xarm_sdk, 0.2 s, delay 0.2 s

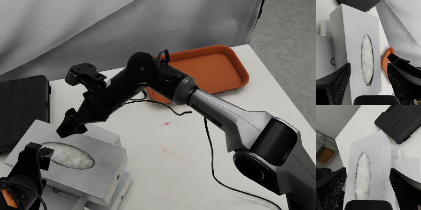R 375 115 238, 4 79 -61, 66 -47 -58, 76. L 287 186 240, 73 -22 -65, 51 -46 73, 65. Camera 29 18 733, 56 -17 -81, -28 -96 0
right.set_servo_cartesian([375.3, 114.8, 237.6, -136.2, -33.0, 26.9])
right.set_gripper_position(643)
left.set_servo_cartesian([287.3, 186.4, 239.8, 131.7, -13.0, 61.7])
left.set_gripper_position(552)

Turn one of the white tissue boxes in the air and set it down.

right.set_servo_cartesian([373.6, 115.6, 219.6, -136.2, -32.7, 27.0])
right.set_gripper_position(639)
left.set_servo_cartesian([285.7, 187.1, 221.8, 131.7, -13.1, 61.6])
left.set_gripper_position(560)
